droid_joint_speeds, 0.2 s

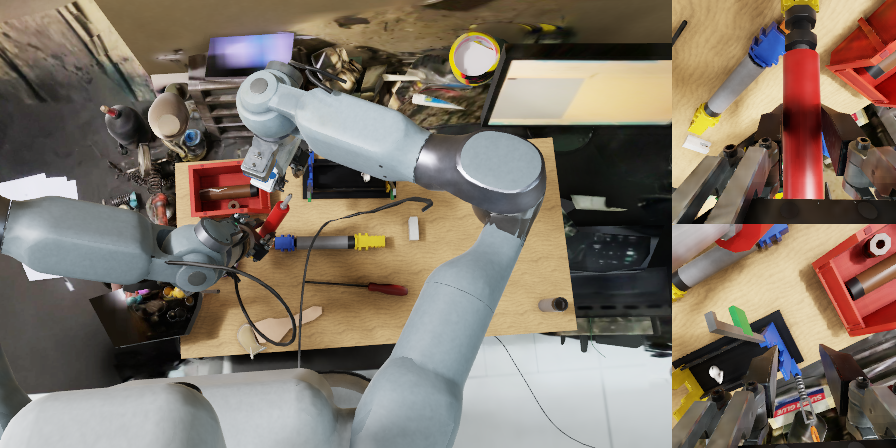R joints 18 60 -71 89 -5 4 -77, 436 -90 300, -9 -1 -100, 44 90 -5, 33. L joints -24 -65 94 -119 64 -19 48, 331 -43 282, 26 -29 -92, 77 64 1, 26. Camera 145 -157 1460, 16 -1 -99, -7 -100 0

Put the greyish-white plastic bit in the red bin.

[0.06, -0.46, -0.23, 0.14, -0.31, 0.32, 0.11, 0.67, 0.00, 0.00, 0.00, 0.00, 0.00, 0.00, 0.00, 1.00]
